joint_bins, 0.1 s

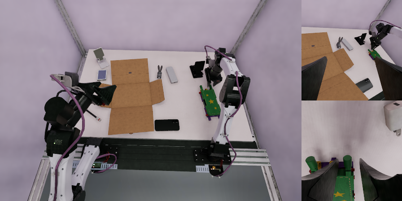R joints -6 134 115 -63 -2 -14, 455 -359 39, 17 1 -99, 13 -99 1, 37. L joints -5 27 62 -31 21 -24, 174 216 408, 90 -43 7, -42 -83 37, 87. Camera -187 29 930, 49 1 -87, 3 -100 0

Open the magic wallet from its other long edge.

128 128 129 127 130 129 105 128 128 128 128 128 128 255
